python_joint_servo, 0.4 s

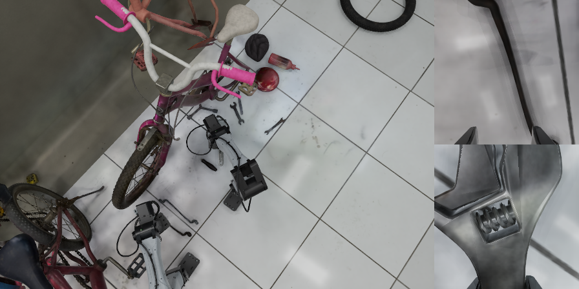R joints -27 80 45 -49 4 26, 202 -348 56, 6 -12 -99, -80 -60 3, 24. L joints -34 78 58 -66 -1 -18, 196 103 118, 7 -3 -100, -27 -96 1, 30. Camera 6 -77 1420, 15 -18 -97, -81 -59 -1
right.servo_j([-0.474, 1.392, 0.781, -0.853, 0.078, 0.452])
right.gripper.move(0.024)
left.servo_j([-0.586, 1.366, 1.012, -1.147, -0.014, -0.315])
left.gripper.move(0.030)

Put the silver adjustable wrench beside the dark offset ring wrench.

right.servo_j([-0.231, 1.246, 0.720, -0.889, 0.069, 0.494])
right.gripper.move(0.000)
